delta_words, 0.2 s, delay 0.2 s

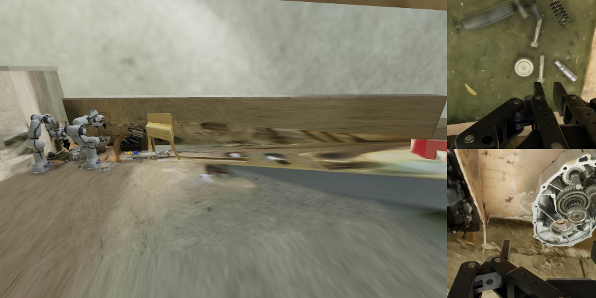R -1760 811 2895, -9 86 50, -98 1 -18, 88. L -2384 1149 2954, 0 100 -1, -4 1 100, 17. Camera 1229, 0 36 93, 100 0 0

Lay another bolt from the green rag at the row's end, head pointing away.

L down 1 away 2 tipaway 0 open 1
